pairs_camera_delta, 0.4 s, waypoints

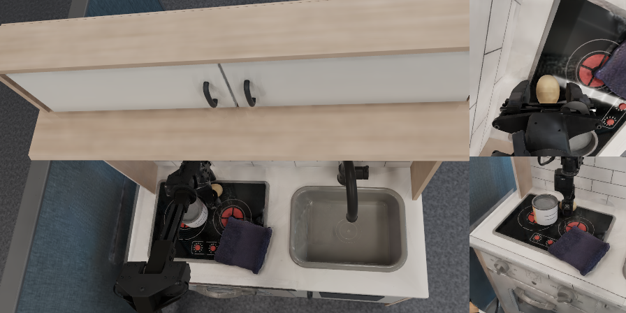R -52 78 994, 19 34 92, 27 88 -38, 55. Camera 951, -21 -35 -91

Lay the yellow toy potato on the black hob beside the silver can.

position x=-16 y=-7 z=-68 rotation rx=+0.7 ry=+0.0 rz=-0.4 grip=+1
